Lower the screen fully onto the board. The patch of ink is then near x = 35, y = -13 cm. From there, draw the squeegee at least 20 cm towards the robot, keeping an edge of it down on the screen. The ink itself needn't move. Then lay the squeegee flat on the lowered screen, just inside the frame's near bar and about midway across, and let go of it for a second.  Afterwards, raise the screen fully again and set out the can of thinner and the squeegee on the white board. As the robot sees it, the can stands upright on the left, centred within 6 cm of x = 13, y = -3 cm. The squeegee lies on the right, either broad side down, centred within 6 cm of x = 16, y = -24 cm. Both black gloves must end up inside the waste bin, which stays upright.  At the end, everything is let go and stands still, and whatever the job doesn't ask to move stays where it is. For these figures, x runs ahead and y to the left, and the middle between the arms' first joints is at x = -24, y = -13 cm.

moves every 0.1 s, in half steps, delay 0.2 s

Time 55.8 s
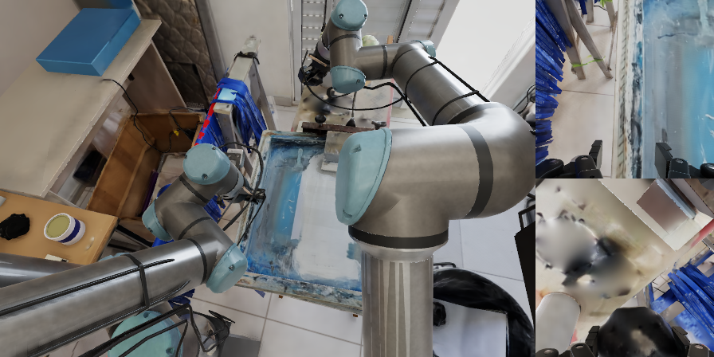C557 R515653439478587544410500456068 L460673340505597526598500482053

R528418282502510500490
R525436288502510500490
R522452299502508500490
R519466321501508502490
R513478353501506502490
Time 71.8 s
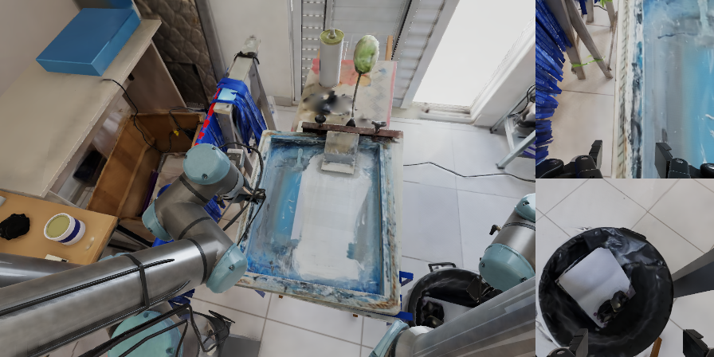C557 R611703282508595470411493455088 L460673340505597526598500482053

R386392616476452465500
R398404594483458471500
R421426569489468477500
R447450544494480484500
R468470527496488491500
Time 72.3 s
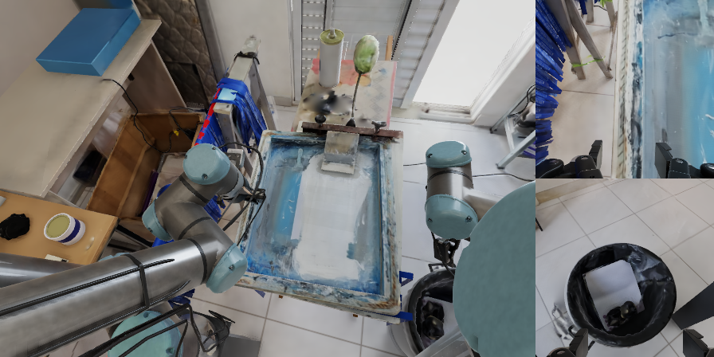C557 R595687300533586461425498433088 L460673340505597526598500482053

R484484514499494496500
R492492508
R497496505
R497498503
hold
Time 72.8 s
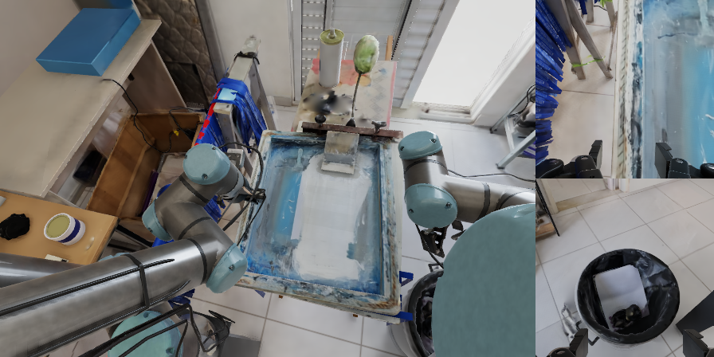C557 R590683304539583461430500429088 L460673340505597526598500482053

R496498509500498502500
R488496532499496510500
R473492567498492522500
R453486606499486537500
R430476645499480551500
R407460679500474564500
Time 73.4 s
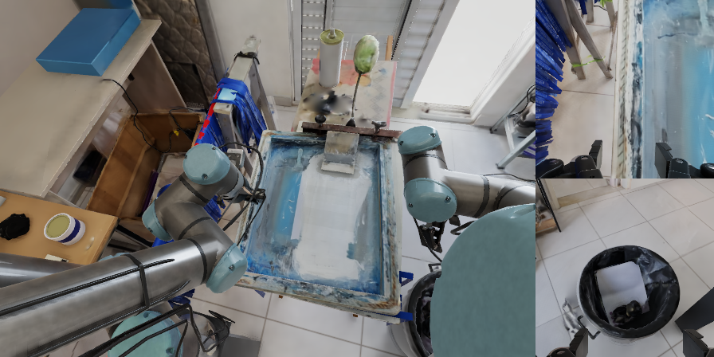C557 R588682309537585462431498427088 L460673340505597526598500482053

R387440702504468575500
R369418716506466582500
R396432667507472564500
R387416667509472564500
R381402662512470565500
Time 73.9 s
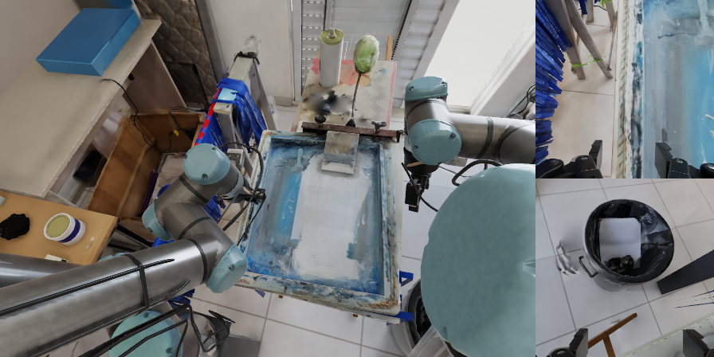C557 R574675335512593467446478419088 L460673340505597526598500482053

R371386667515468570500
R366376662518468568500
R374378646517472564500
R391390619515476553500
R418416587512482540500
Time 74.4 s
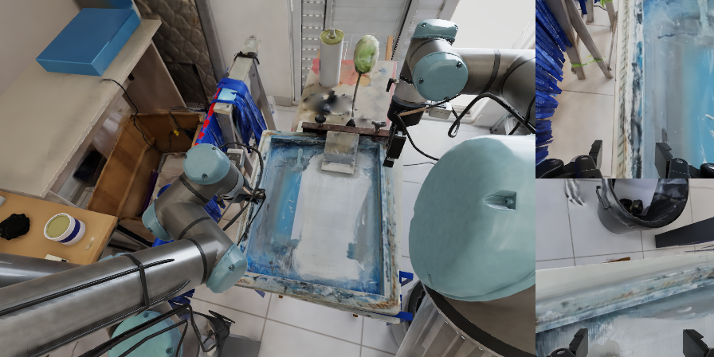C557 R556659360484595473469469410088 L460673340505597526598500482053

R447446555508488527500
R469470531504494516500
R486488515502498509500
R494498507
R497502503
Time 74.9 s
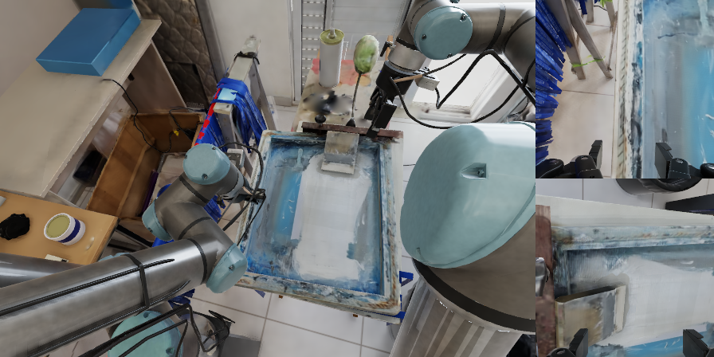C557 R544647373468592476483470406088 L460673340505597526598500482053

R500504502
R502504500
R502504500
R502502500
hold
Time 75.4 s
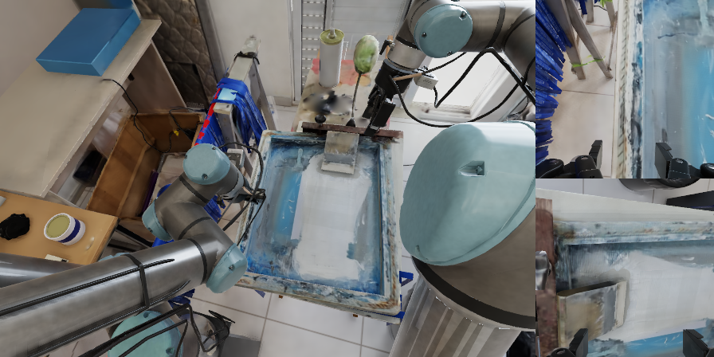C557 R544647374467591476484470406088 L460673340505597526598500482053

hold
L509500504499500498500
L532498512494500490500
L569496528491500479500
L613492549485500463500
L655490572482500450500
L688486597479502437500
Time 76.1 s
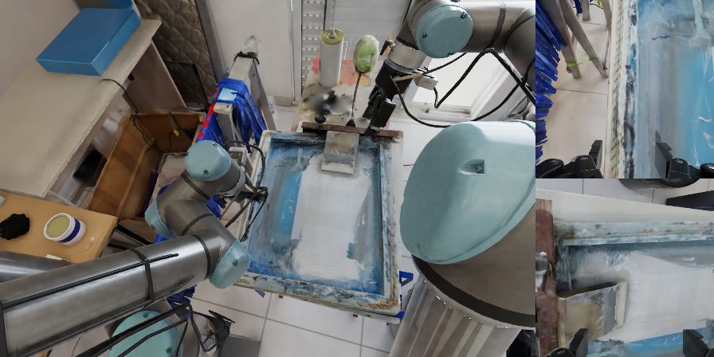C557 R544647374466591476484470406088 L463673342508597524598496482053

L709486621477504426500
L713484643479508418500
L706486657483512413500
L683490664486514410500
L653496663492518411500
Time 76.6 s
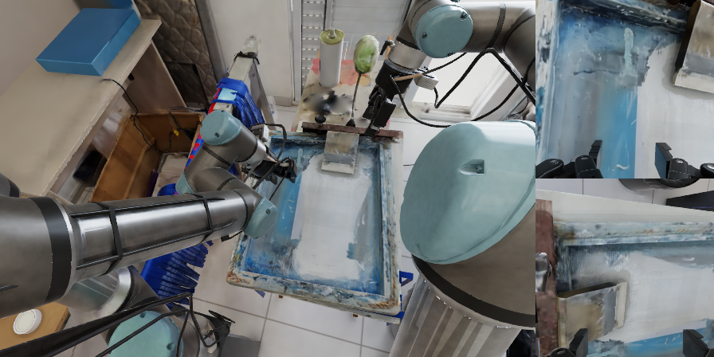C557 R544647374467591476484470406088 L491671356540591513591463483053

L616502651495518414500
L580508634499520421500
L549514609503518433500
L524516584504516445500
L510514558504512460500
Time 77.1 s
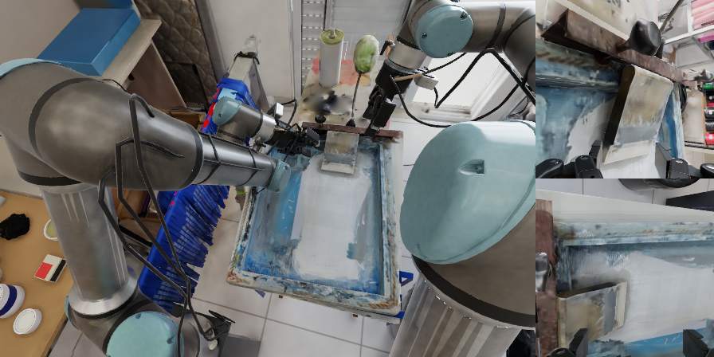C557 R544647374467591476484470406088 L514670379576565504564426479053

L501510535503508474500
L499508520502506484500
L499504510502504492500
L499502506
hold
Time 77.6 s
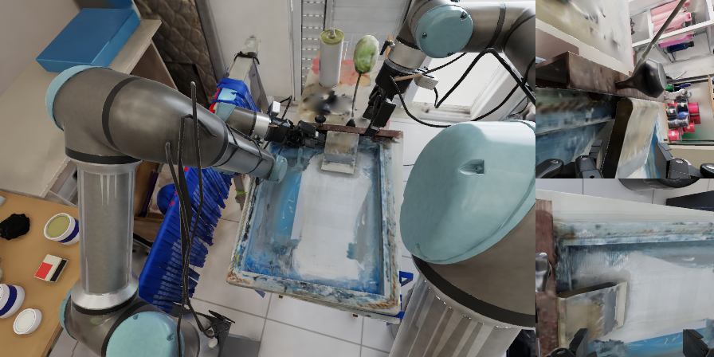C557 R544647374467591476484470406088 L516672388588548500546415474053

hold
hold
hold
hold
hold
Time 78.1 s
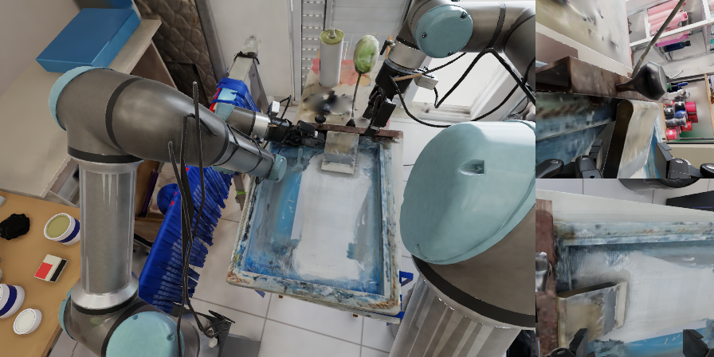C557 R544647374467591476484470406088 L516672389588547499545415473053

L511506499498500500495
L523512500498500500495
L531516500499500498495
L539518500
L537518501
L533516500
L531514500
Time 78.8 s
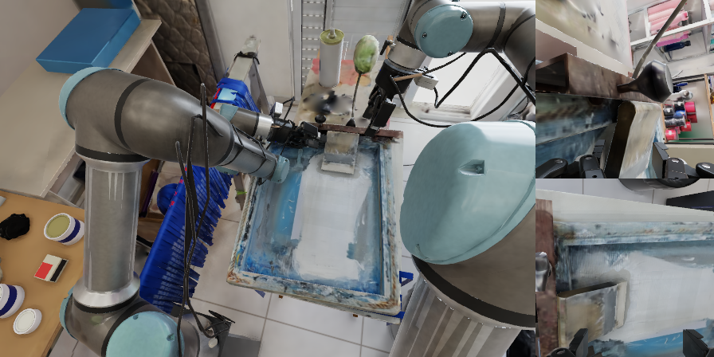C557 R544647374467591476484470406088 L519674389589546499544414474048

L529514499
L527512499
L527512499
L527512499
L527512499
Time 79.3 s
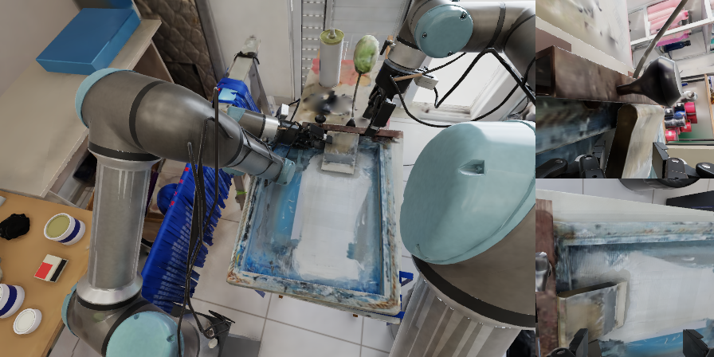C557 R544647374467591476484470406088 L523676389589546499544414474048

L521506499506504500489
L513500497515508500489
L507494496521510499489
L503490495525512500490
L503490495521510499461
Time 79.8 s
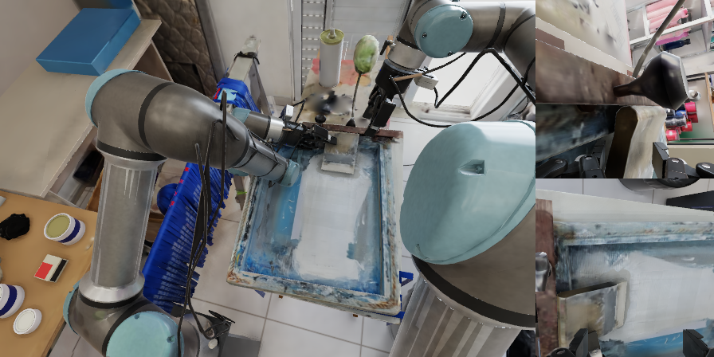C557 R544647374467591476484470406088 L527678389589546498544415472044

L503490497515508500463
L503490497510504501463
L502492499506502500463
L502494499502502500473
L502492499502502499473
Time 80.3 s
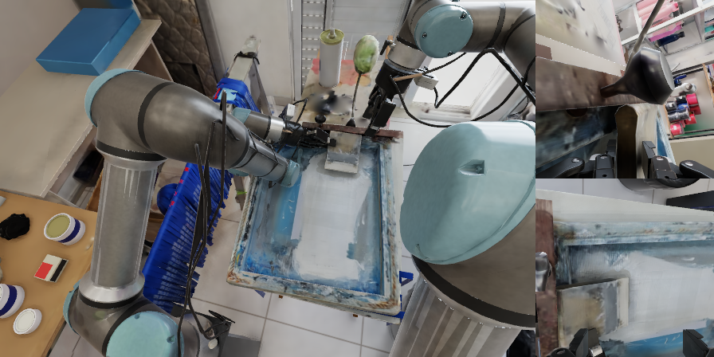C557 R544647374467591476484470406088 L527677388589546499542418462027

L502492499502502499473
L502492499
L502492499
L502494499
L502494499
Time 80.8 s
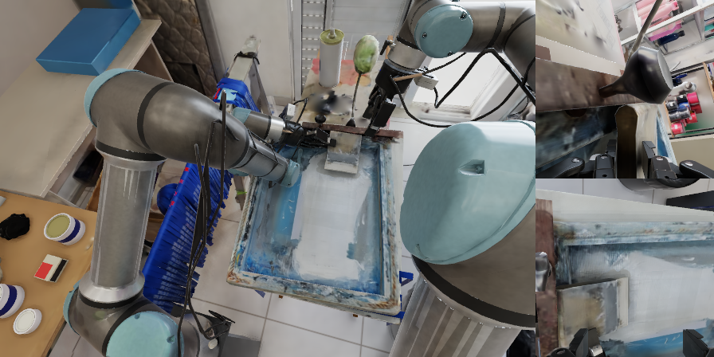C557 R544647374467591476484470406088 L527677388589546499542418461027

L499492489
L495490478
L499482471510506501490
L500482467520510503475
L500490475518510502475
L505484479528516503475
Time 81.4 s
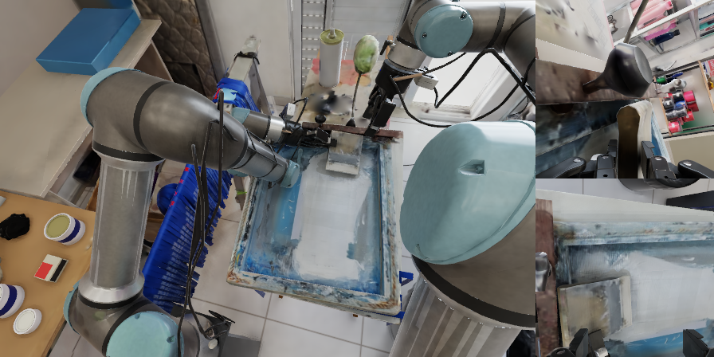C557 R544647374467591476484470406088 L527674386589545498540418459025

L509482480534520503490
L508486485530518503490
L510484484536520505490
L510482484540522504490
L507486487532518504490
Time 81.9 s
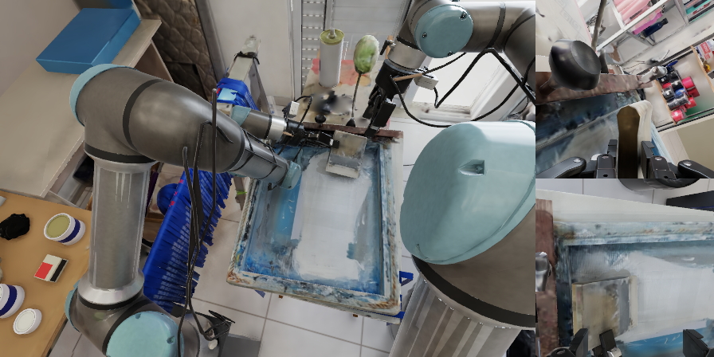C557 R544647374467591476484470406088 L528671382589546497536426443025

L506486483537518501490
L505484479541516500490
L504484474550516498490
L503482470557516496490
L502480468559516496490
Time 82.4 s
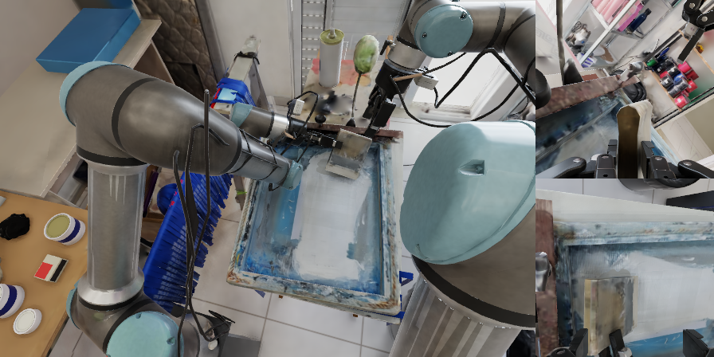C557 R544647374467591476484470406088 L530667380588547498530440426025

L500480467561514495490
L500480467561514495490
L498482467561514495490
L498488477547510495490
L498494485532506498490
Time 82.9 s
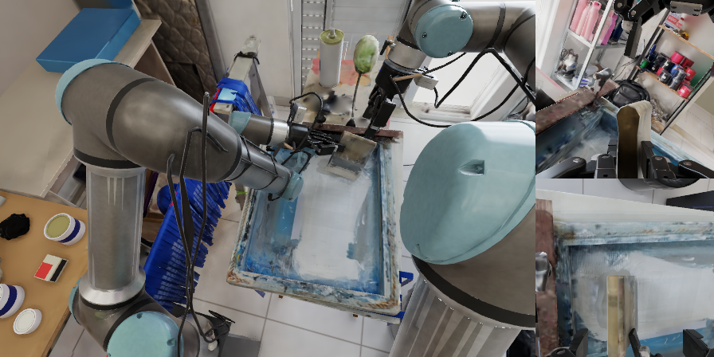C557 R544647374467591476484470406088 L531663375590544504521466408025

L498500491517502498490
L497504497508500500490
L498506500
L498508501
L498508501
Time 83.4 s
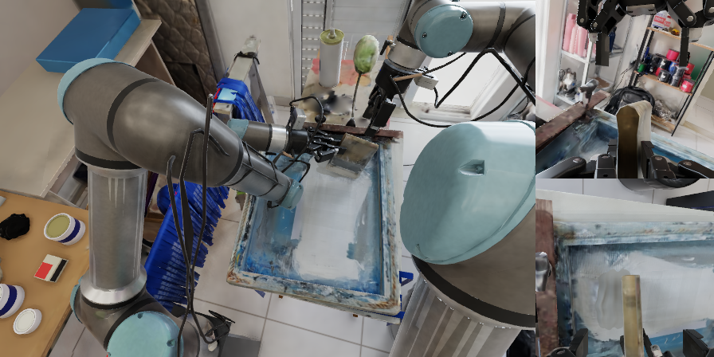C557 R544647374467591476484470406088 L531660372591541508517481403025

L498508501
L498508501
L500506500
L500506500
L500506500
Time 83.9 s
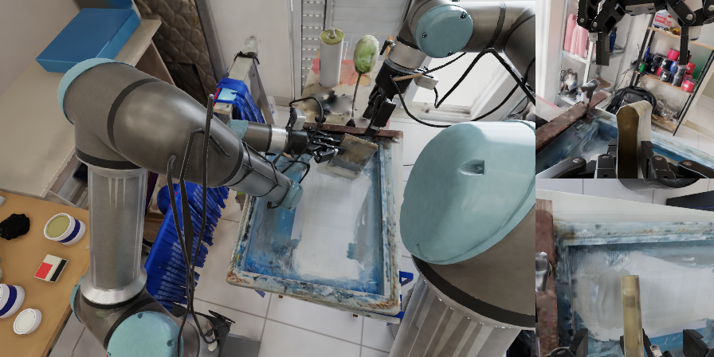C557 R544647374467591476484470406088 L531661372591541509517482403025

L500506500
L500506500
L500506500
L500506500
L500506500
L500506500
R499512498499498504460 L500504500
R497524495498496510460 L500504500
R497524495498496510460 L500504500
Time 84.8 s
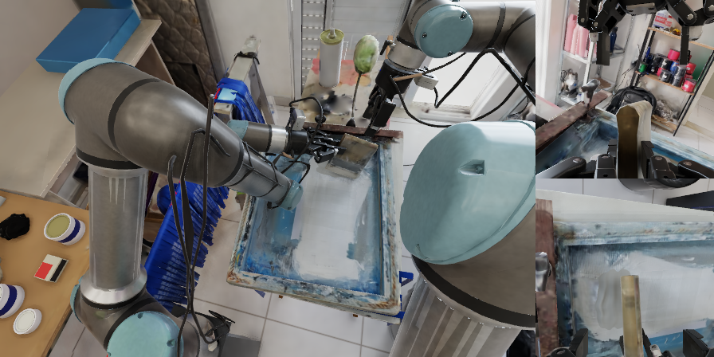C557 R544647374467591476484470406088 L531661372591541509517482403025

R498534493497494514490 L500504500
R496538491496494516465 L500506500
R496532493497494512480 L500506500
R494536490497496512487 L500506500
R492538490498496510489 L500504500
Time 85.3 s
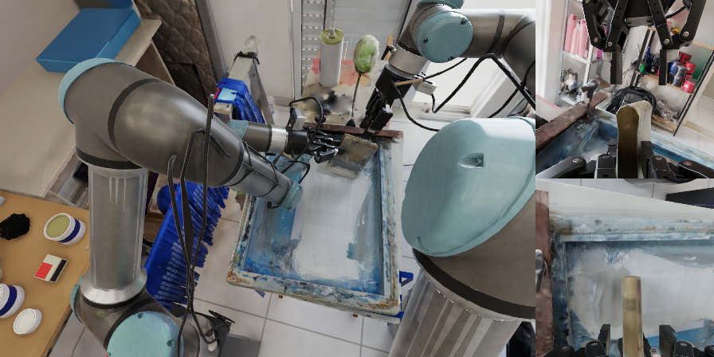C557 R543650373462589475488468406049 L531661372591541509517482403025

R494532492498498508492 L500506500
R490534491499498506493 L500506500
R488536491 L500506500
R490530491 L500504500
R486532490 L500504500
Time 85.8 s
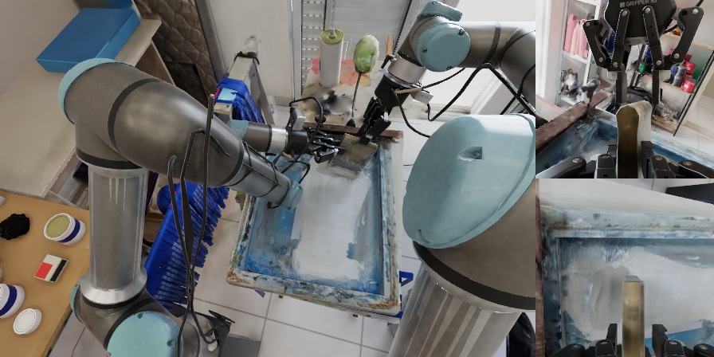C557 R542655372459587473491467406037 L531661372591541509517482403025

R484536490 L500504500
R485530492 L500506500
R489522493500500500463 L500506500
R493514496500500500463 L500506500
R497510497500500500463 L500504500
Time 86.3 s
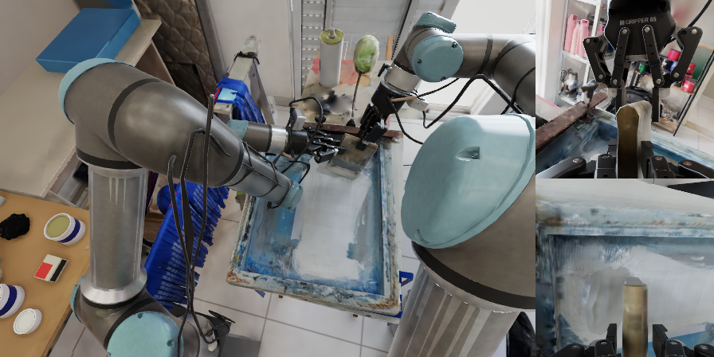C557 R540659370458587473492467406037 L531661372591541509517482403025

R496506499 L500504500
R498504500500500500473 L500504500
R498502500500500500476 L500504500
R498502500500500500476 L500504500
R498502500500500500476 L500504500
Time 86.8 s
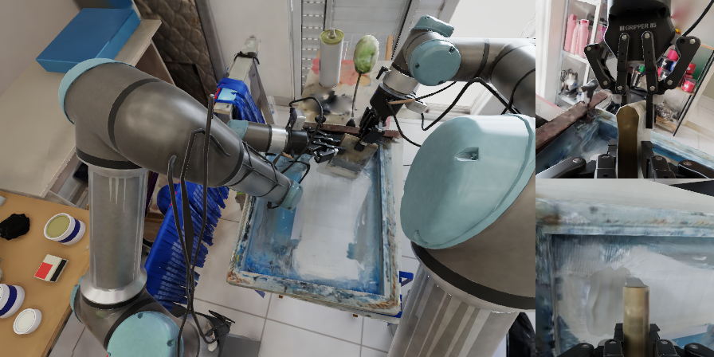C557 R540660370458587473492467406024 L531661372591541509517482403025

L500504500
L500504500
L500504500
L500504500
L500504500498500501528
L500504500498500501528
L500504500498500501528
L500504500498500501528
L500500498500502500521
hold
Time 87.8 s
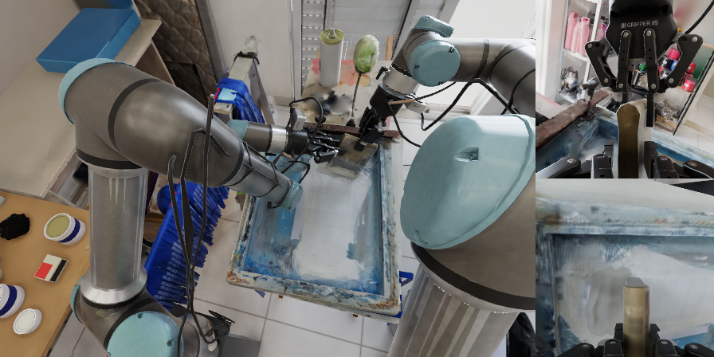C557 R540660370458587474492467406024 L531661372591542508518481403040

hold
hold
hold
hold
hold
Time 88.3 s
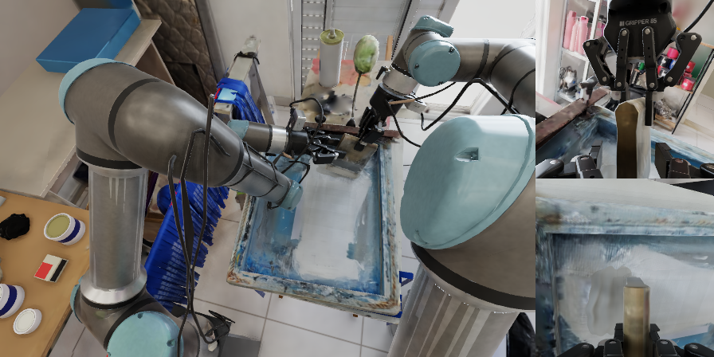C557 R540660370458587474492467406024 L531662372591542508517481403053

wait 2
L489494503
L479490503
L468484502
L460480502
L456478501
L454478501
L456480501
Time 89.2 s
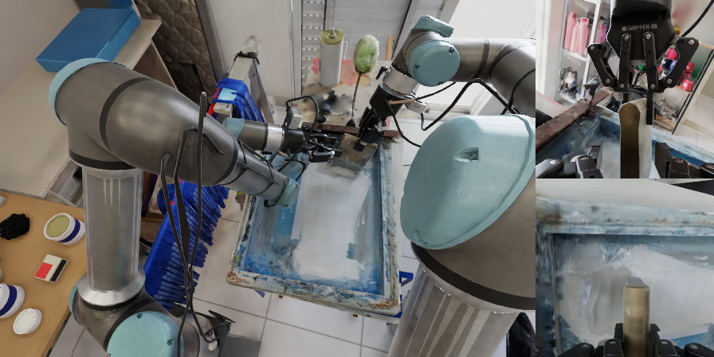C557 R540660370458587474492467406024 L527660373591542508517481403053

R495494497503502495490 L457488497497500505509
R493488496507504489490 L457496491494500509509
R491484496510506486490 L459500490491500510509
R486484498516508479490 L458504485490500514509
R483484504521510472490 L457506483488500515500
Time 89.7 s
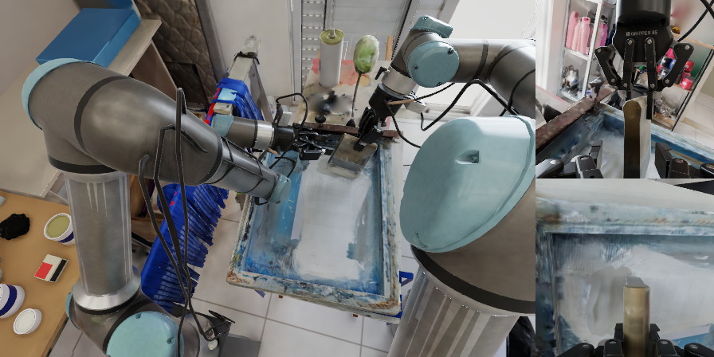C557 R539660370460588475490468406024 L521658373590543507517481403057

R483488504524510471490 L459508483488500515500
R482490506526512470490 L459510483488500515500
R480492507527512468490 L457510483487502517500
R482492508526512470490 L459510483490502516500
R480496499529510468490 L457510483489502518500
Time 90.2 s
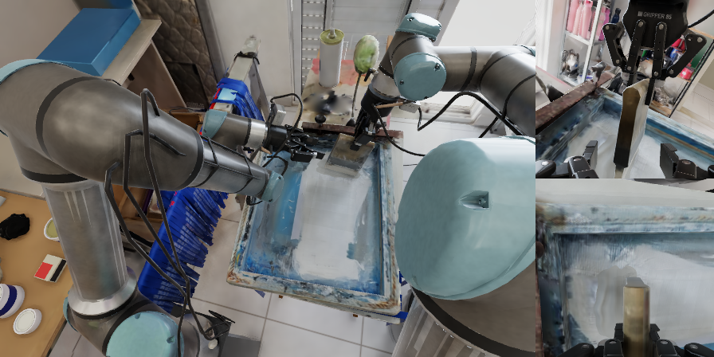C557 R537659370471595486482480404024 L515659371586550504519476405062

R479498493533510469490 L457510483489502518500
R481500487532508473490 L459510483490500516500
R481500485534506473490 L461508484490500516500
R482500483531504477490 L463508484490500514500
R484500483530504479490 L464508487490500514500
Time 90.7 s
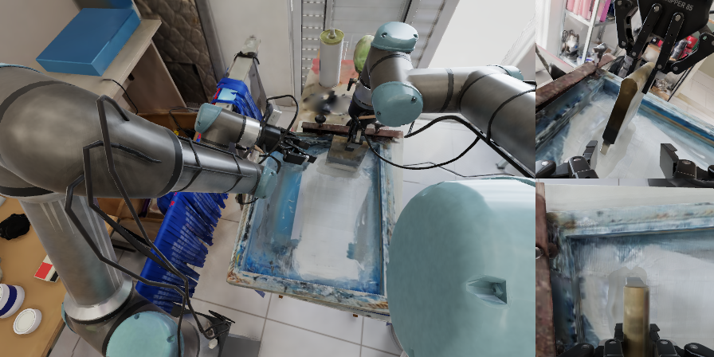C557 R534659370486599502475498403024 L509660368582558501520473406062

R486500484528504480490 L468508488491502512500
R487502484525502484490 L470508488491502512500
R489502485524502486490 L472506489491502510500
R491502485522502487490 L476504490493500511500
R491502487521502489490 L477504492494500509500
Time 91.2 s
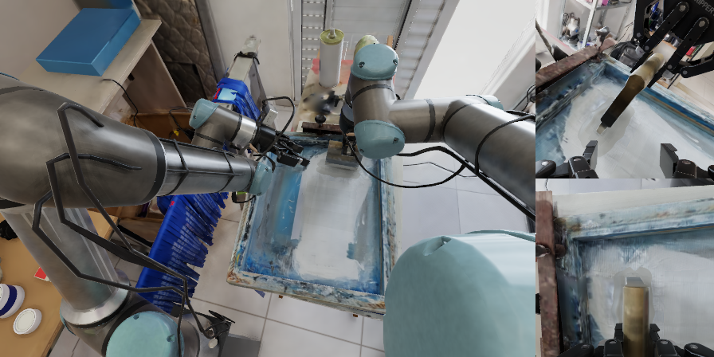C557 R532659368497599517474515405024 L504662366578563497521469407062

R493502488519502490490 L479502493496500507500
R492502490519500490490 L481502493496500507500
R494502490515500491490 L485502494497500505500
R494502492514500493490 L485502494497500505500
R496500493512500495490 L487502495497500505500
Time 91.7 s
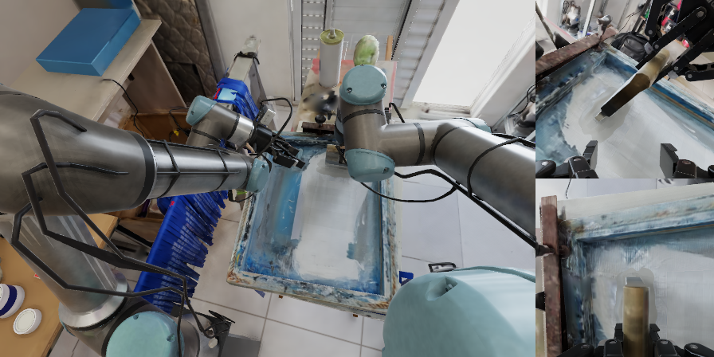C557 R530660366503596527475527407024 L500662365575566495523467408062

R496500493512500495490 L487502495497500505500
R498500493512500495490 L489502495
R497500495509500496490 L489502495
R497500495509500496490 L491502496497500503500
R497500495509500496490 L491502496
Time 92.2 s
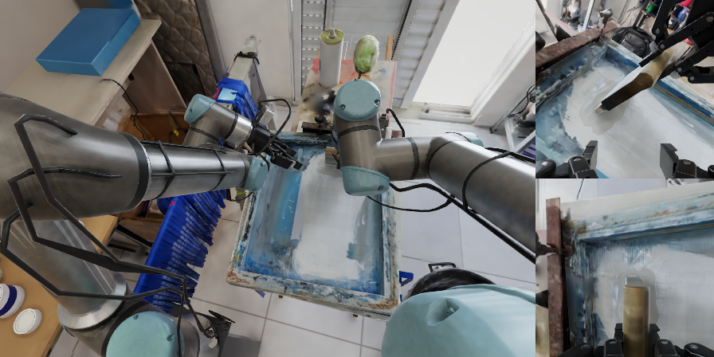C557 R530661364506594533476533409024 L499663365573568493523466409062

R497500495509500496490 L491502496497500503500
R497498495509500496490 L491502496
R497498495509500496490 L490500498499500504500
R497498495507500496490 L490500498499500504500
R497500495507502496490 L490500498
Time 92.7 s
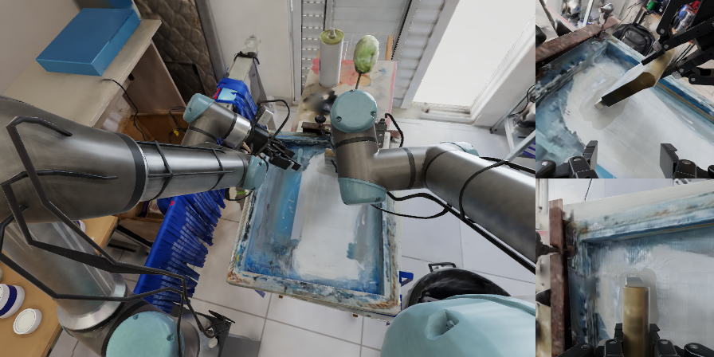C557 R529661364508593537477538410024 L497663364572569492524465409062

R497500495507502496490 L493500496499500504500
R497500495509502496490 L493500496497500503500
R497500497507500498490 L495500497
L494500499
hold
